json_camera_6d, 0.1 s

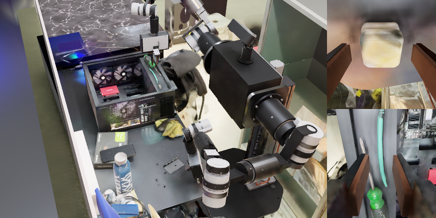R -45 -245 1930, -1 75 66, -96 17 -20, 20. L 172 310 1703, 27 71 65, -7 -66 75, 52. Camera 1392, 0 -75 -66
{"right": {"position": [-0.045, -0.245, 1.930], "rotation": [0.266, 0.639, -0.722, -0.964, 0.172, -0.203], "gripper": 0.020}, "left": {"position": [0.172, 0.310, 1.703], "rotation": [-0.960, 0.248, 0.131, -0.067, -0.659, 0.749], "gripper": 0.052}}

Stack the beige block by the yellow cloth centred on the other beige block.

{"right": {"position": [-0.046, -0.245, 1.930], "rotation": [0.266, 0.639, -0.722, -0.964, 0.172, -0.203], "gripper": 0.018}, "left": {"position": [0.172, 0.302, 1.697], "rotation": [-0.960, 0.247, 0.132, -0.066, -0.659, 0.750], "gripper": 0.052}}
